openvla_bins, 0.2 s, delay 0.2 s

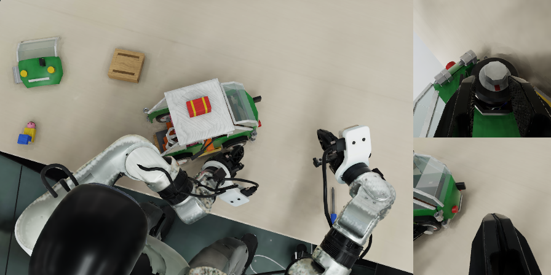R 228 -5 803, -35 -66 66, 93 -27 23, 0. L 65 36 915, 47 -43 77, -68 38 63, 29. Camera 928, 0 -30 -95

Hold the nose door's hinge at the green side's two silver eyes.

128 128 128 128 128 128 0 137 145 118 109 136 125 88
